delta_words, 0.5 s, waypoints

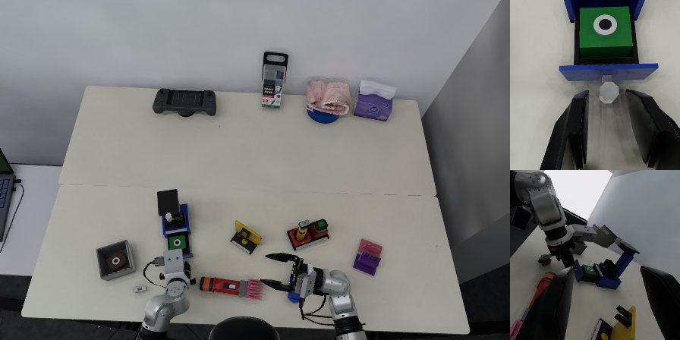R 44 931 226, -98 -10 16, 19 -50 85, 53. L -194 1072 270, -11 72 69, 99 0 16, 29. Camera 1099, 1 88 47, 100 -1 0

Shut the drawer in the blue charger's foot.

R right 0 tipaway 0 open 1 L left 1 down 5 away 5 tipaway 1 tipleft 1 close 29
